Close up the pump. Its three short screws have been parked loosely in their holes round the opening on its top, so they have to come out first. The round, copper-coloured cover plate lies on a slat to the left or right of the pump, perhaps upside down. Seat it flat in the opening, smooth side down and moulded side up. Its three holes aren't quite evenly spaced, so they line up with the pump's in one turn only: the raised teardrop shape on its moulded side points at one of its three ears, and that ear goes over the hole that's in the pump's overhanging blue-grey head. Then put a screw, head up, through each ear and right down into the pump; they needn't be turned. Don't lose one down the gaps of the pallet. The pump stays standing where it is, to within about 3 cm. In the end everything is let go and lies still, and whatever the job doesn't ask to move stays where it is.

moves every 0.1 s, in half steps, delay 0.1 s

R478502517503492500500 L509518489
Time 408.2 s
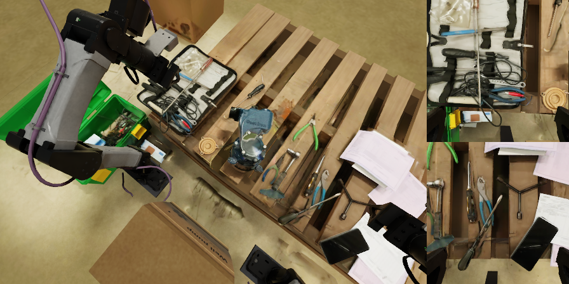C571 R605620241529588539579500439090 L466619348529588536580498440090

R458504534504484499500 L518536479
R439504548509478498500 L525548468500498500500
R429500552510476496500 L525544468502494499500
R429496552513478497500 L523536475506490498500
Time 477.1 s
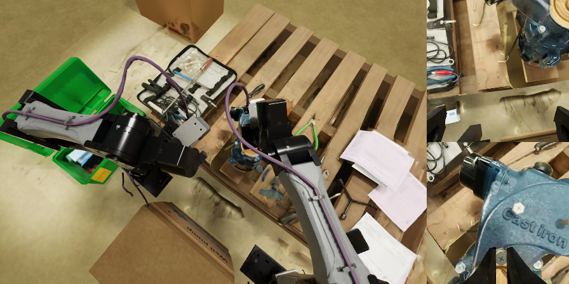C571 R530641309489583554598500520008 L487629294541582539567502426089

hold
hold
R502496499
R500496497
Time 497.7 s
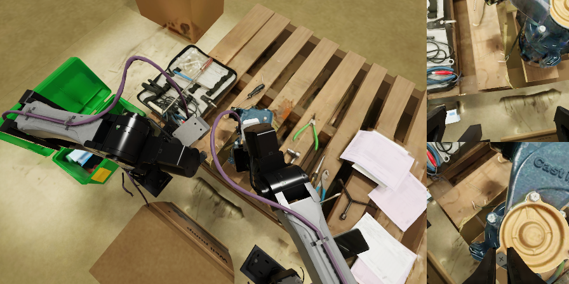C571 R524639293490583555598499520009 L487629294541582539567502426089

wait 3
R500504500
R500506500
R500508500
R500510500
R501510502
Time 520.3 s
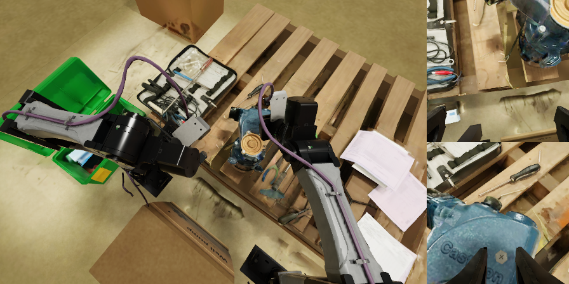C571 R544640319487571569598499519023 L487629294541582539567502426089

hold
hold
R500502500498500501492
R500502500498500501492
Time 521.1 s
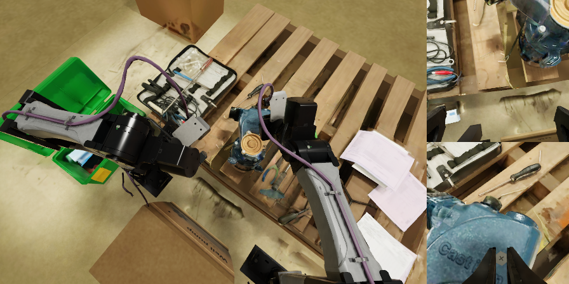C571 R544640319487571569598499520009 L487629294541582539567502426089

R500498500500500500495
R500498500500500500495
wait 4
R500490500
R500480500
R500466500
R500454500
R499448496
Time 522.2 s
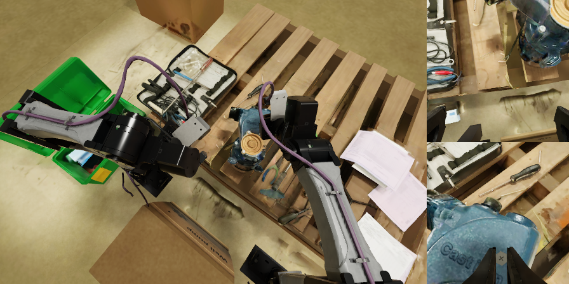C571 R544638319487571569598499520009 L487629294541582539567502426089

R501452489
R497470457487500498492
R495480427482500497492
R496484426482500497492
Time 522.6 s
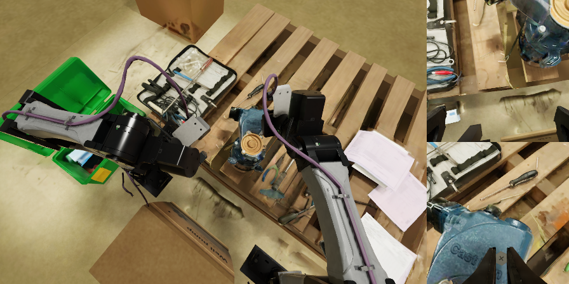C571 R544634318487572568598500520009 L487629294541582539567502426089

R497478412483502496492
R495480406485502495492
R492490403482500495492
R493498413482500495492
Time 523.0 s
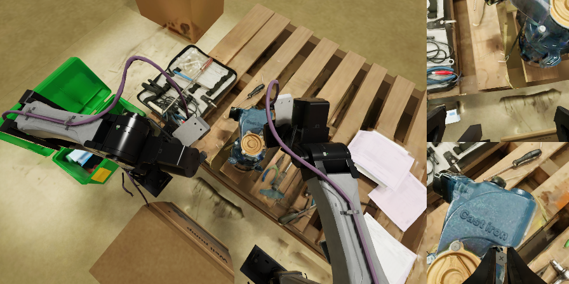C571 R544633308487578561598500520009 L487629294541582539567502426089

R495502427485502495492
R498502446489502496492
R498500462495502497492
R499496474
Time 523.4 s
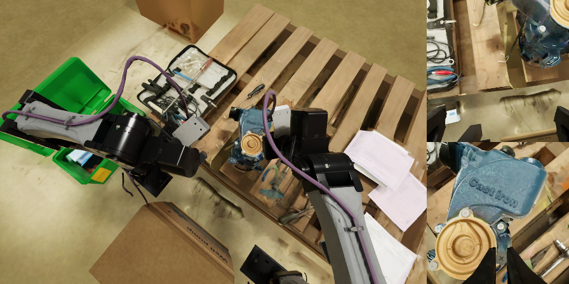C571 R543634300488582555598500521009 L487629294541582539567502426089

R500498479
R498494483
R498492489
R498490491
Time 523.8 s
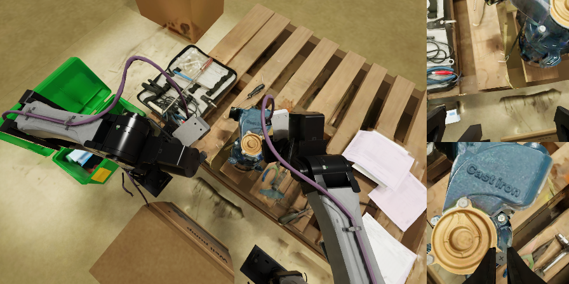C571 R543637298488584553598501521009 L487629294541582539567502426089

R498488491506502498492
R498488491504502499492
R498486491507502499492
R498488491507502499492
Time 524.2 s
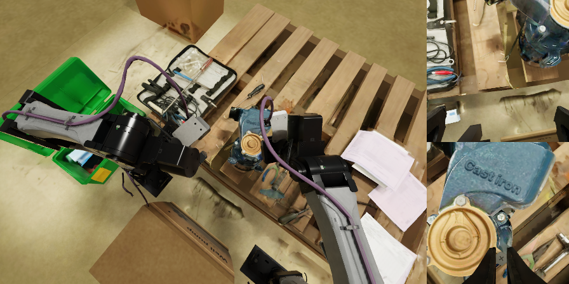C571 R543639298489584553598500520009 L487629294541582539567502426089

R496488490506502500492
R496482493507502499492
R498480494507502499492
R496482493506502500492
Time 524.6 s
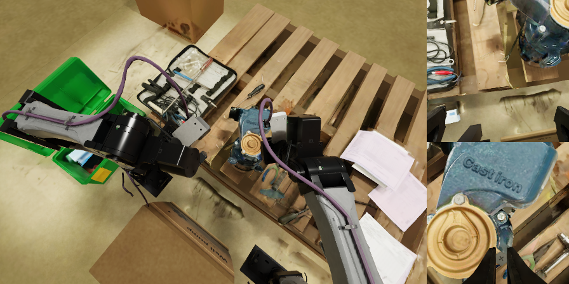C571 R543640297489584553598500520009 L487629294541582539567502426089

R498484491
R496484490
R498486491
R498484491504502499492
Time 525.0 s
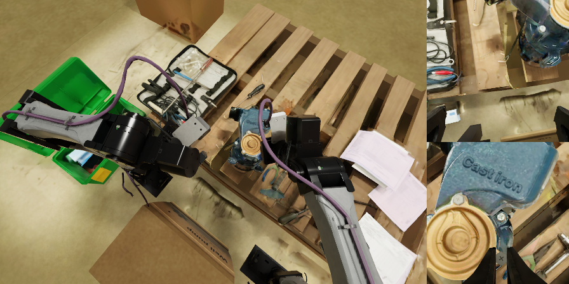C571 R543640298489584553598500520009 L487629294541582539567502426089

R498484491504502499492
R498486491
R496486490
R496488490
R498488489
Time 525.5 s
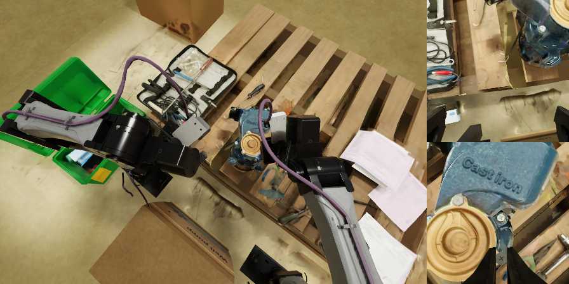C571 R543640298489584553598500520009 L487629294541582539567502426089

R498488489
R498488489
R498488489
R498488489
R498488489
R498488489
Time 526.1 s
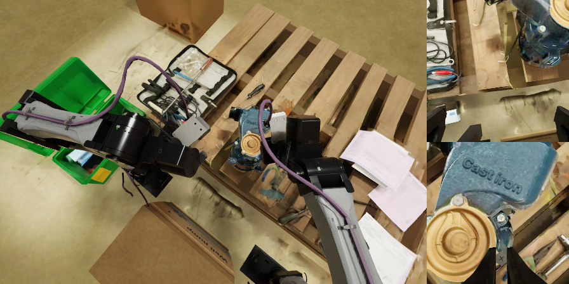C571 R543640298489584554598500520009 L487629294541582539567502426089

R498490491
R499494496
hold
hold
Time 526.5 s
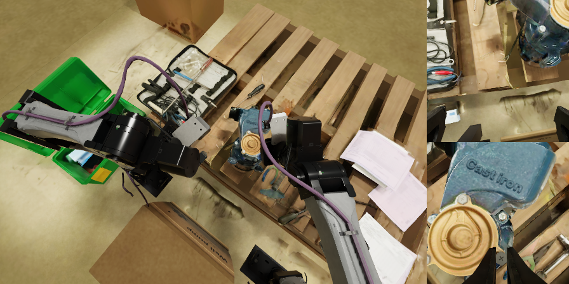C571 R543639297489583555598500520009 L487629294541582539567502426089

hold
hold
hold
hold
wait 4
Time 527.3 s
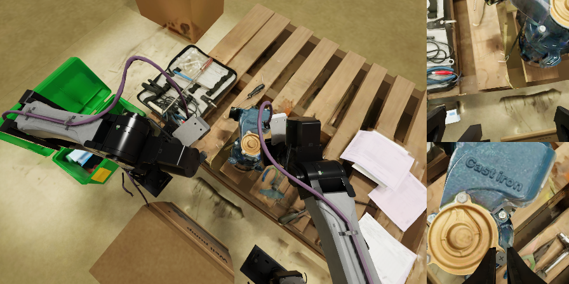C571 R543639296489583554598500520009 L487629294541582539567502426089

R500500500
R498502501
R497502503
R497504503
R497504503
R500504503
R500504503
R500504503
R500504503
R500504503
R500504503
R500502503
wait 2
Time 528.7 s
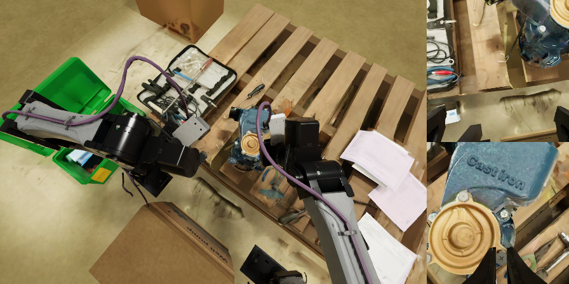C571 R542640296489583554598500520008 L487629294541582539567502426089

hold
hold
hold
hold
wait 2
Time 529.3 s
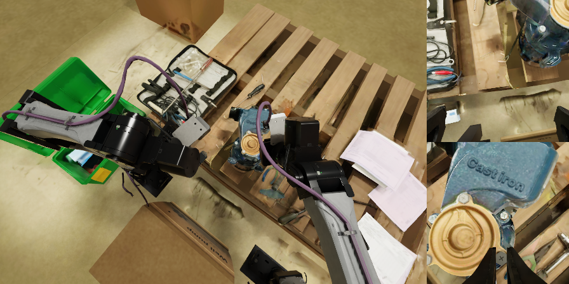C571 R542639297489583555598500520008 L487629294541582539567502426089

R500504500
R500506500
R500508500
R500508500
R500508500
R500506500
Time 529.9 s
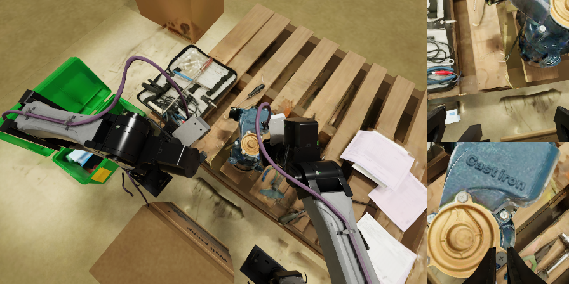C571 R542641297489583554598500520008 L487629294541582539567502426089

R501504502
R501504502
R500504500
R500506500
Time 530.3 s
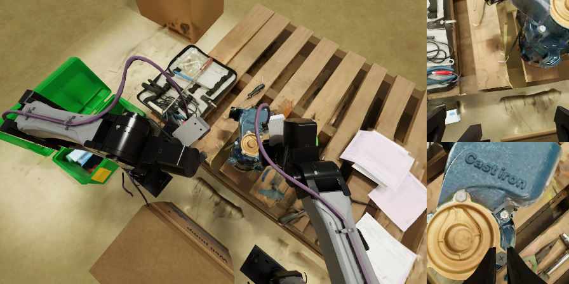C571 R542642297489583554598500520008 L487629294541582539567502426089

hold
hold
hold
hold
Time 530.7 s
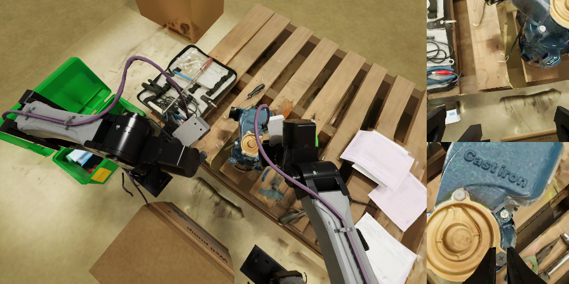C571 R542642297489583554598500520008 L487629294541582539567502426089

R500500500
R500502500
R500504500
R500504500
R500502500
R500502500
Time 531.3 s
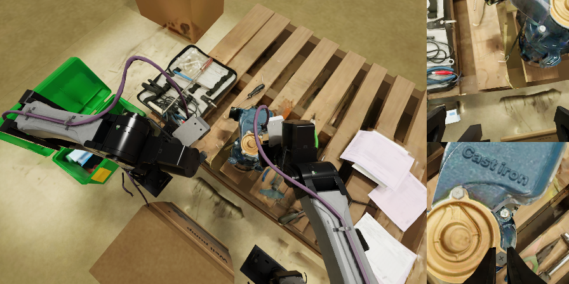C571 R542643297489583554598500520008 L487629294541582539567502426089

hold
hold
hold
hold
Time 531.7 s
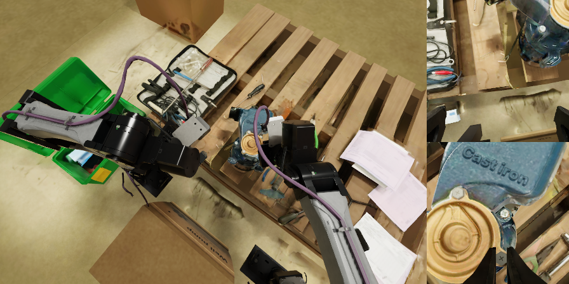C571 R542644297489583555598500520008 L487629294541582539567502426089

R502500499507500502492
R500500497513500502492
R499500498510500502515
R500500500504500502515
R500502500501500502513
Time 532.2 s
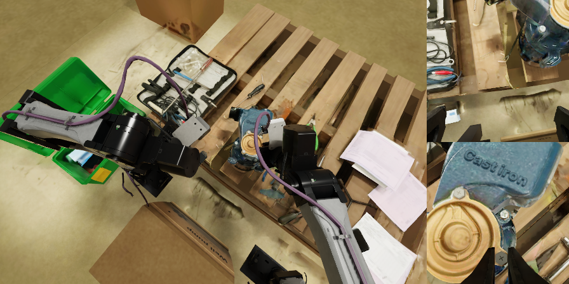C571 R542643296489580559598499520016 L487629294541582539567502426089

hold
hold
R502502496
R500502494
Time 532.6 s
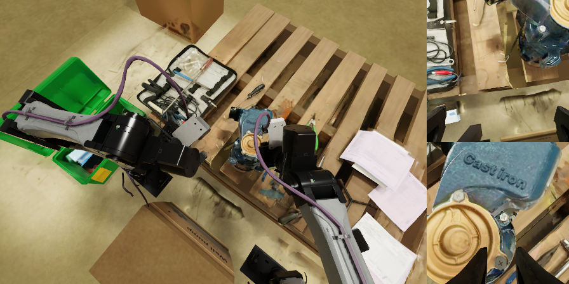C571 R542643297489579560598499519023 L487629294541582539567502426089

R500502494
R500502494
R500502494
R500502494
R502502496
R502502496
R500502494
R499502496
R499502496
R499502496
R499502496
R500502497
R502490496
R502478496
R499462496
R499448498
R496438495
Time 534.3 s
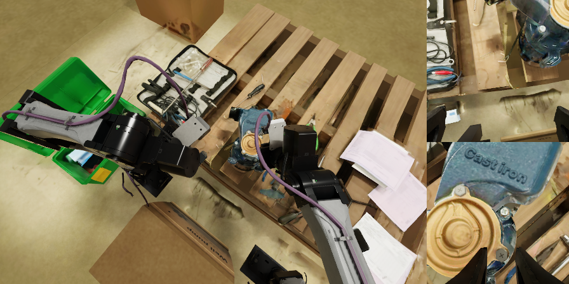C571 R542642295489581558598499519023 L487629294541582539567502426089

R497438487
R494452457
R492456433
R490462419
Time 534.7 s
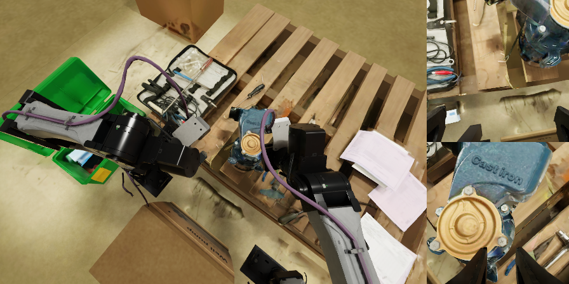C571 R542635292489580558598500519023 L487629294541582539567502426089

R489476411
R491488420
R494496433
R497498452
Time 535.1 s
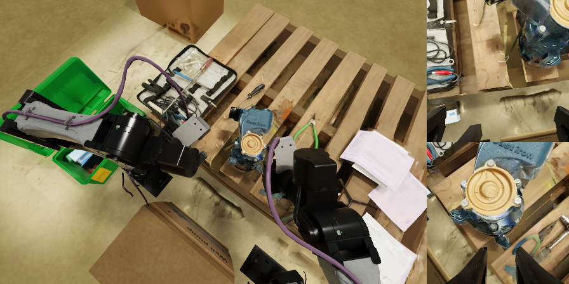C571 R540630277487579560598500521023 L487629294541582539567502426089

R500498460
R499498469
R500496473
R500496479
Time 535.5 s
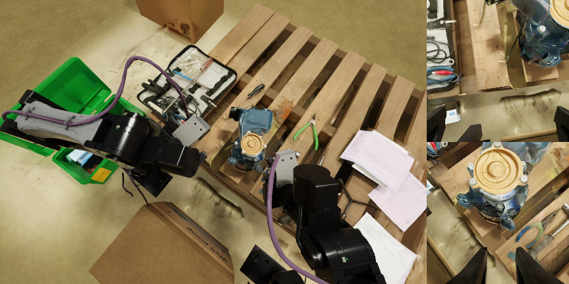C571 R539630270487580559598501521023 L487629294541582539567502426089

R501496483
R501498486
R501496486
R501496486
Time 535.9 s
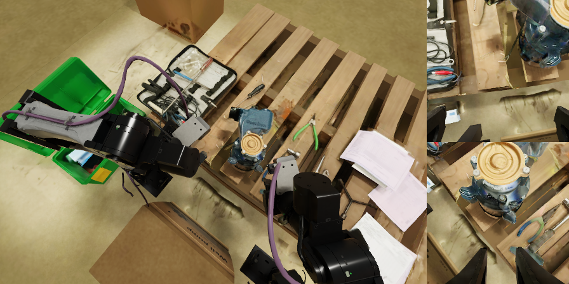C571 R539630266487580559598501520023 L487629294541582539567502426089

R499496487
R500496494
hold
R503498503
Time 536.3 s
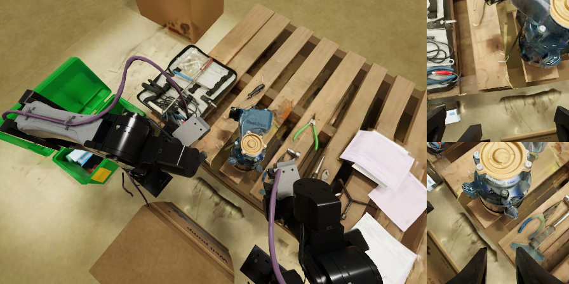C571 R539629264487580559598501520023 L487629294541582539567502426089

R502498506
R502498506
R502498506
R502498506
R502498506
R502498506
R502498506
R500498506
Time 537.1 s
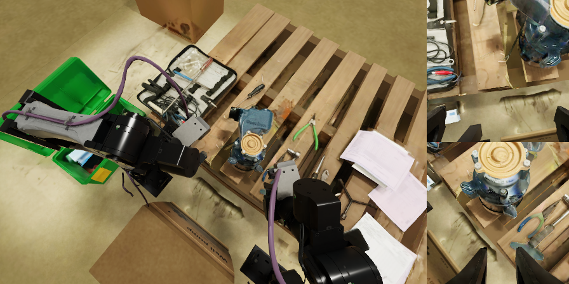C571 R539630264488580559598500520023 L487629294541582539567502426089

R498498504
R498498504
R498496504
R498498504
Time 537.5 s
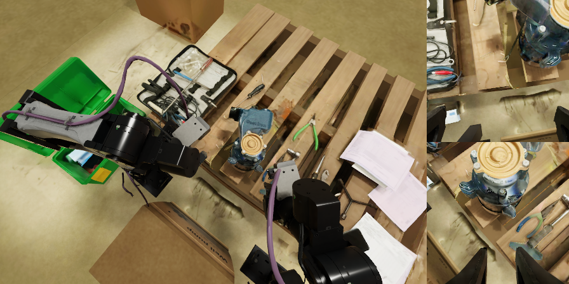C571 R539630264489580559598499520023 L487629294541582539567502426089

R498498504
R498498504
R498498504
R498496504
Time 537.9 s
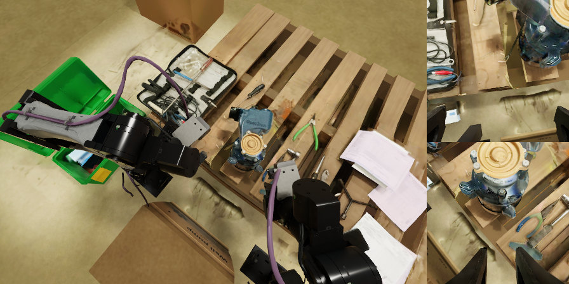C571 R539630264489580559598499520023 L487629294541582539567502426089

R498498504
R498498504
R498498504
R498498504
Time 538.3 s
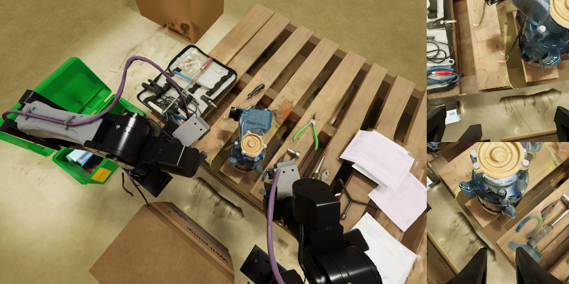C571 R539630264489580559598499520023 L487629294541582539567502426089

R498498504
R498498504
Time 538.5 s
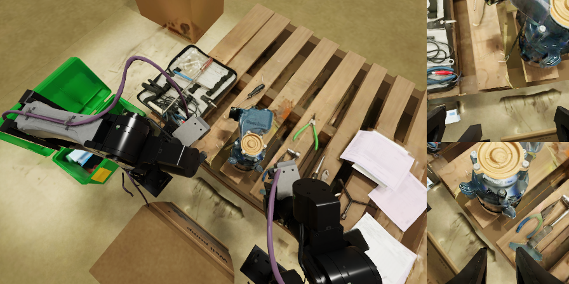C571 R539629264489580559598499520023 L487629294541582539567502426089

done
